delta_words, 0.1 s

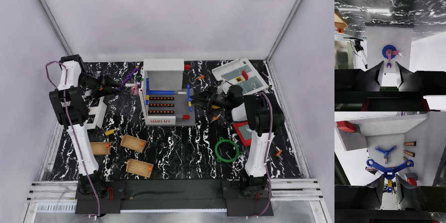R 114 840 576, -90 9 43, 6 99 -8, 31. L -250 804 611, 75 66 -1, -1 3 100, 32. Camera 959, -1 86 52, 100 1 0

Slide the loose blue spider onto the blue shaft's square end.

R right 8 up 16 away 28 tipaway 3 cw 5 tipleft 5 close 31 L right 0 close 1
